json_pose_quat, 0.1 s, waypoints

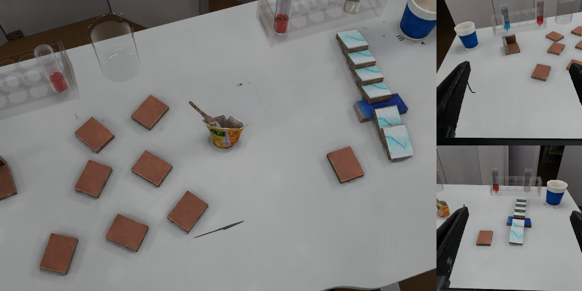R 119 -330 239, 100 2 2, 2 -100 -1, 94. L 123 322 203, 100 -6 -6, -7 -99 -13, 94. Camera 78 73 741, 42 -14 -90, -32 -95 0
{"right": {"position": [0.119, -0.330, 0.239], "rotation": [0.009, -0.701, -0.003, -0.713], "gripper": 0.094}, "left": {"position": [0.123, 0.322, 0.203], "rotation": [0.024, -0.726, 0.071, -0.683], "gripper": 0.094}}

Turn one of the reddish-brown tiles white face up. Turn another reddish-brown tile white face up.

{"right": {"position": [0.133, -0.325, 0.264], "rotation": [0.018, -0.720, -0.010, -0.694], "gripper": 0.089}, "left": {"position": [0.130, 0.321, 0.212], "rotation": [0.026, -0.737, 0.080, -0.670]}}
